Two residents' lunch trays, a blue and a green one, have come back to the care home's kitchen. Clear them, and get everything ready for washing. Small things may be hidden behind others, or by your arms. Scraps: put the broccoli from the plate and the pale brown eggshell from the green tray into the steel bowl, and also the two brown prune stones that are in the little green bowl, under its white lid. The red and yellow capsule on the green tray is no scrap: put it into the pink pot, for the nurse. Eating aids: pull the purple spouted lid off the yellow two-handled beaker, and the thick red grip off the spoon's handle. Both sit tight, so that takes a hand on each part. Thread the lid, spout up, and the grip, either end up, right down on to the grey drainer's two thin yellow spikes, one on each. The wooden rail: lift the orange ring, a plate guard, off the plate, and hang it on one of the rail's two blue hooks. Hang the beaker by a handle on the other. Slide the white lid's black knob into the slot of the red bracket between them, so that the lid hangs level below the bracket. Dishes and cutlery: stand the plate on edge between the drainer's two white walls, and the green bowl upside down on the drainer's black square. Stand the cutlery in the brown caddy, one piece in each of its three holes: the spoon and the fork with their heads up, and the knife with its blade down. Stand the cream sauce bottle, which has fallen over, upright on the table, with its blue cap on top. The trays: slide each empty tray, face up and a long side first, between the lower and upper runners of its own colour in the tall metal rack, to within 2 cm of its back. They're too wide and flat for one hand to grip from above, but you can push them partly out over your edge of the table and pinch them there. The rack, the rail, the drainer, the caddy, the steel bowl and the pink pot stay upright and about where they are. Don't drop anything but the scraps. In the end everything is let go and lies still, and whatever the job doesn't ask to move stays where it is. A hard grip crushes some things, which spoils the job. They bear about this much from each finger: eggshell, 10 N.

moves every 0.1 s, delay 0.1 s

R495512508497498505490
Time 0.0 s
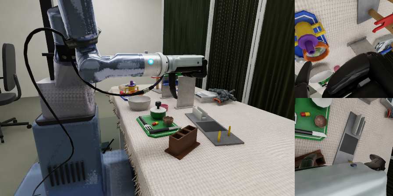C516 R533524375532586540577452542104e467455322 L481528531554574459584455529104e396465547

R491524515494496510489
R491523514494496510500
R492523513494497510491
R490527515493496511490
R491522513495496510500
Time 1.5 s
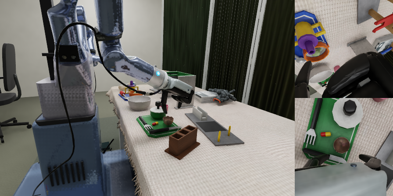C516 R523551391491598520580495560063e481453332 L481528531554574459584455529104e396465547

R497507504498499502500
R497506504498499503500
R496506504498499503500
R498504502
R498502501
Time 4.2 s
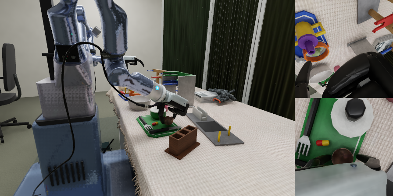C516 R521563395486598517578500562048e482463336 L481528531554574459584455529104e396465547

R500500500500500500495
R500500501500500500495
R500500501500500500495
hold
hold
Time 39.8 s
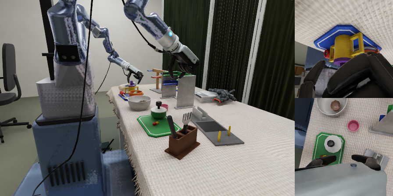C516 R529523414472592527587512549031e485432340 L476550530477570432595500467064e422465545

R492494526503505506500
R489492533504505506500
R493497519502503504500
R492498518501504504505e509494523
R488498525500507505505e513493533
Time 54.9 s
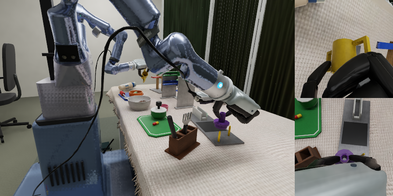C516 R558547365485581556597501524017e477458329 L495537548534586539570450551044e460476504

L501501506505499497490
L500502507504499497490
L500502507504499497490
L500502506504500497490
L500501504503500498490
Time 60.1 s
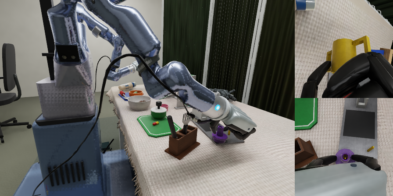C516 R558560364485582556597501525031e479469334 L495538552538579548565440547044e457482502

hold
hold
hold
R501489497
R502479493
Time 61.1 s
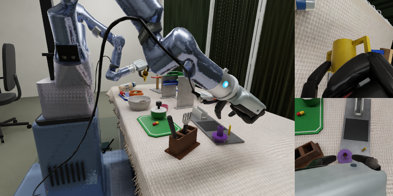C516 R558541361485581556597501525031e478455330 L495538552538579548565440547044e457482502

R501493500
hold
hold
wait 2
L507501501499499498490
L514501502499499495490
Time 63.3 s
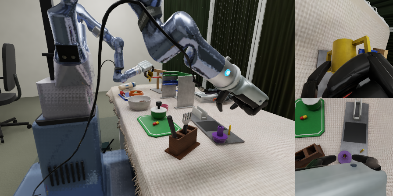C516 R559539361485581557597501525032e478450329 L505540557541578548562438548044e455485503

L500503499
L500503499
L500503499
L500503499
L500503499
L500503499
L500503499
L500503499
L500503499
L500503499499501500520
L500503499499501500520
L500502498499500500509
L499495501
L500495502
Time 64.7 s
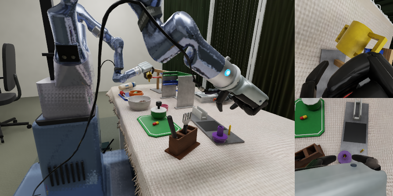C516 R559539361485581557597501525032e478450329 L505541556541579546563439548051e455485503

L500497502
R493498513499500501500 L497492498
R485496526497500503500 L493487493
R483494534499500504500 L493484491
R490496519 L496490495
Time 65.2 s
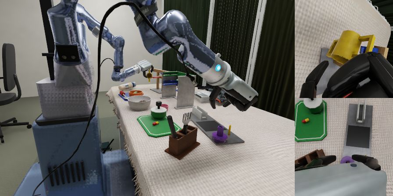C516 R554538369482583552596504527032e476447328 L503537554541578547562439548052e457481503

R490496518501501503500 L496490493497500502500
R486496524498500502500 L494488489492500504500
R483493535500500503500 L495482488492500504500
R490494521502502503500 L497489493495499502500
R492495518501502502500 L499493494494499502500
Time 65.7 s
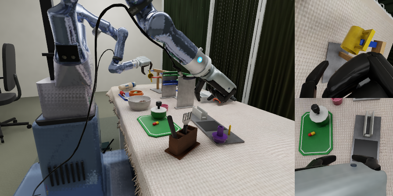C516 R547536381478583551596508527032e478441330 L500531549537584539565446554052e462469506

R486496524498500503500 L498495492490499505500
R484493533499499503500 L499492491489500505500
R484494530498500503500 L497494491489500505500
R483495530497500503500 L496495492488500505500e504466504
R484494530498500502500 L496496492488499505500e502466504
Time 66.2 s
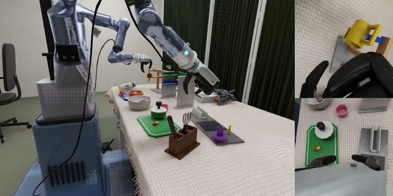C516 R539534396473585546595515528032e485432341 L499529545528593522569464563052e464455510

R485494529498500502496 L493498495489500505496
R484495529497500503500 L490502495488501504500
R484494530497500503500 L489502495488501504500
R484495530497500503500 L486505497488502503500
R483496530498499503500 L483508498487502502500
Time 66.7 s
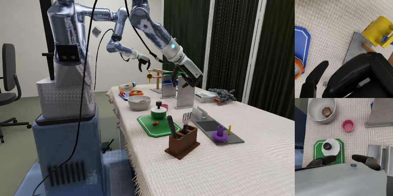C516 R530531411468585542594521528032e490425357 L494529542522598501572483567052e461442516

R482496530498499502500 L479510500488502503500
R483496530497499502500 L478512501488503502500
R483495531497499503500e500488539 L475516502488504501500
R483495530497500503500 L473517502488504501500
R482496530497499503500 L473518497489504500500
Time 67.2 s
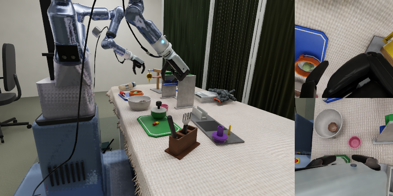C516 R521528428463585537592527529032e491419375 L481537543518596478575500566052e452440528

R483496529497499503500 L472519493489505499500
R484495530497499503500 L470520490489506499500e475517524
R482496530497499503500 L473518484492507499500
R482496530498499503500 L478516479494507497500
R482496530498499503500 L480516475494507496500
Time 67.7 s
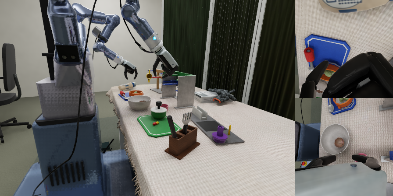C516 R512526443458585532590533529032e487414391 L468546537518590461582508557052e443450537

R490497519 L487509486497504497500
R496500507 L490508482498504497495
L489509475499505495495
L485512470498505496500
L491507481499504496500
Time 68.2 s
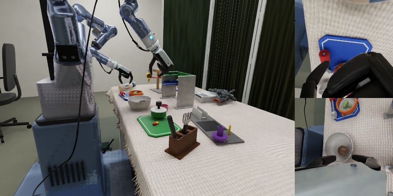C516 R510525448457585531589535530032e484413397 L460552526519588456587505549049e436465539

L493506484499503497500e485518502
L493505485499503497500e483517502
L494505484498502497500
L496504488500502498500
L496503490500502498500
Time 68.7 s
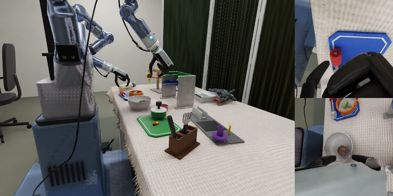C516 R510526448457585531589535529032e484413397 L457555519521587454589502545049e430474539

L497502492e485505504
L497502493499502499500e483503506
L499501494
L499502495500501498500
L498502494
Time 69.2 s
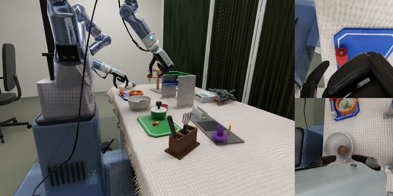C516 R510526448457585531589535529032e484413397 L455556515522586453590500543048e425477539

L498501495e487502503
L500500498e489498505
hold
hold
hold
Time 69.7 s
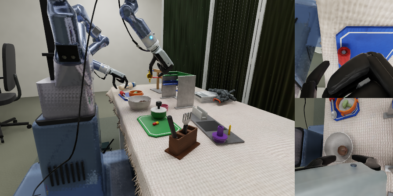C516 R510526448457585531589535529032e484413397 L454556514522586453590500543048e422478540

hold
hold
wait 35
L501507496500501500500
L503513493
L503514492
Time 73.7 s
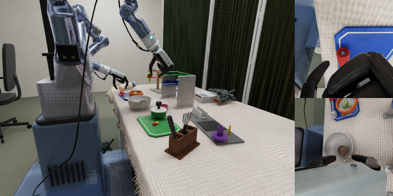C516 R510526448457585531589535530032e484413397 L455559513522586453591499541048e422479539

L501507496
L500506497e493503500
L501507496e492504500
L502507495
L502506495499501500500
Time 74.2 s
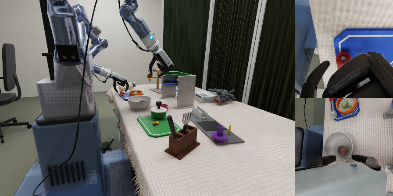C516 R510526448457585531589535530032e484413397 L456562511522586453591500542048e420482538

L501506496
L501506496
L501505497
L501503498500500500460
L500501499500500500460
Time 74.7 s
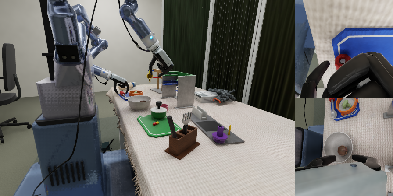C516 R510526448457585531589535530032e484413397 L457565510521586453591500541024e421483537

L500500500500500500481
L500500500500500500481
L500500500500500500481
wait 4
L501481499
L501462498
L513466490497504500490
L522480482495508501490
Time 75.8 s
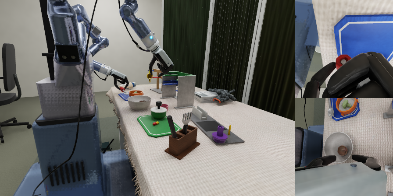C516 R510526448457585531589535530032e484413397 L459554508520585451592501539024e424478539

L523487480495508502490e519477504
L523492479495508503490e519477502
L525495477494509503490
L527495475494510502490
L515497486497506501490
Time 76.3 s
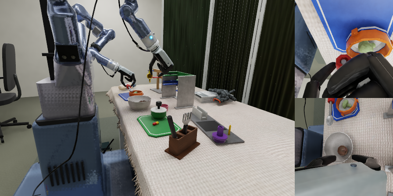C516 R510526448457585531589535530032e484413397 L472550496507580441597508522024e437465539

L515497486496505503490
L522497480494507505490
L528493475493509504490
L525493476492505506490
L524491476491501509490
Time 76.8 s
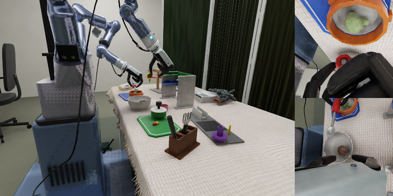C516 R510526448457585531589535530032e484413397 L482548486495573432598517511024e446454535

L520491480492500508490
L519488481495497505490
L519486478496493505490
L519484475496492504490
L511490484497495503490
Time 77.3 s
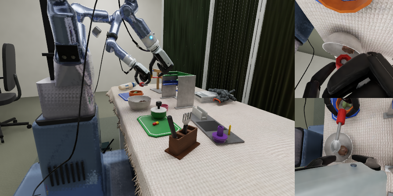C516 R510526448457585531589535530032e484413397 L493541475494565424594529517024e454443527

L509492487498495502490
L509492488499494502490
L509491486499495501490
L506494490499496502490
L504495491499497501490
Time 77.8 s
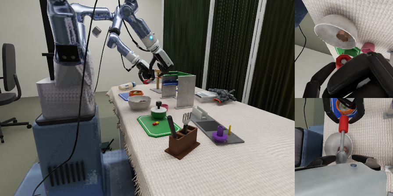C516 R510526448457585531589535530032e484413397 L498538469499563423591532525024e459439519

L504495493499498501490
L504496494499498501490
L505496495500498500490
L505496495500498500490
L504496494499498501490
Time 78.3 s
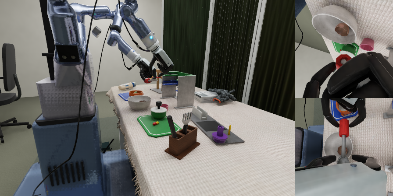C516 R510526448457585531589535530032e484413397 L499536467501563422590533528024e461438516

L503497496
L501498498
hold
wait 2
R498505501
R495510503
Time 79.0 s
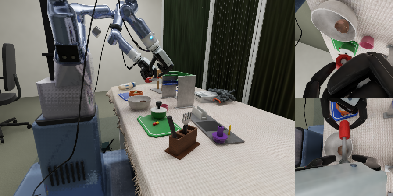C516 R510526448457585531589535529032e485414398 L500535466501562422590534529024e461437515

R494512504
R496509504
R497507503
R499504502
R499504501
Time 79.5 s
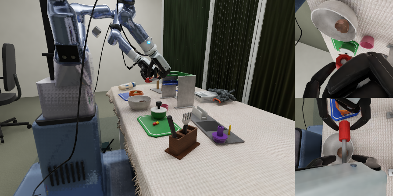C516 R507531450457585530589535530032e486418401 L500535466501562422590534529024e461437515

R498505502
R497506502
R497506502500500501500
R499504501
hold
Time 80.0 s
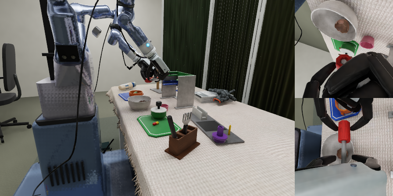C516 R506533450456585531589535530032e487420402 L500535466501562422590534529024e461437515

hold
hold
hold
R499500500500500500470
R500500501500500500470
hold
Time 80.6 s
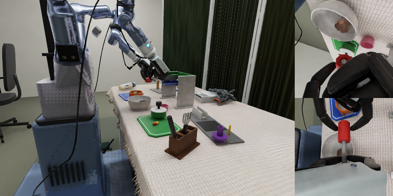C516 R506533450456584531589535529009e487420401 L500535466501562422590534529024e461437515

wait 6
R502498494
R505497487
R507497483
R508497483 L500501502
R505498490
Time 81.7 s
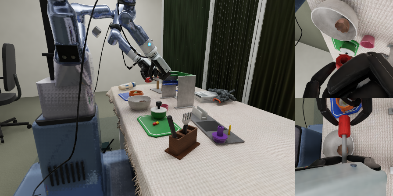C516 R508532446456584531589535530009e488419398 L500535465501562422590534528024e461436515

R504498491
R505498490
R505498489
R503499493
R503499494
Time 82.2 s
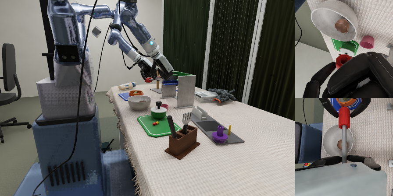C516 R510531442456584531589535530009e489418393 L500535466501562422590534529024e461437515

R503499493
R503499491
R502499491
R502499493
R502500496
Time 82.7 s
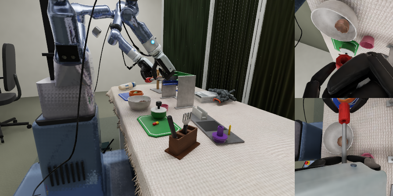C516 R511531439456584531589535530009e489417392 L500535466501562422590534529024e461437514

R500500498
hold
hold
R499501496493501498497 L505501486499499494490
R498502494487502496497 L509501472498498489490
R498501497490502496497 L506501472498499491490
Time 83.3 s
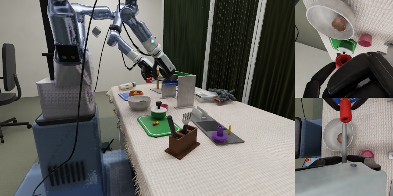C516 R511531436460589521591535524009e486415397 L502536461509562422591527532024e462443515

R501501487489502496497 L503497486491498493490
R502502479485501496497 L500494494483498493490
R503503472485502496497 L499496500483497495490
R509501466486503495497 L497500501485496499490
R509501471488502496497 L499500498488497500490
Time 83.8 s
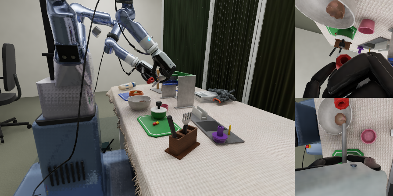C516 R513532425467594500593533515009e481415407 L502535460518541411591528531024e460453518

R509501472490502496497 L500499498489498500490
R510501468489502496497 L500499497488497500490
R510501465488502496497 L501499497489497501490
R510501468488502496497 L500500497493499501490
R510500466488502496497 L500499498
